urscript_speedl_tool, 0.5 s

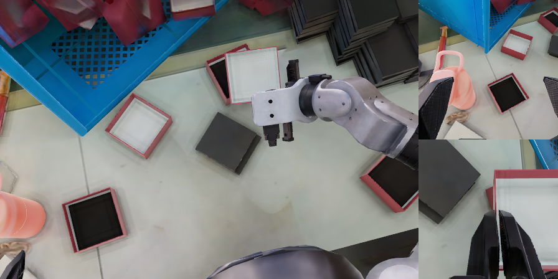R 84 617 235, -60 75 29, -13 -44 89, 2. L -252 449 -7, 11 58 81, 99 -1 -13, 82. Camera 714, 0 96 26, 100 0 0

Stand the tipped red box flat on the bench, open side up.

speedl(in_tool([-0.090, -0.045, -0.055, 0.21, 0.18, 0.36]), a=5) # right
rq_move(255) # right
speedl(in_tool([0.000, 0.000, 0.000, 0.00, 0.00, 0.00]), a=5) # left
rq_move(0) # left
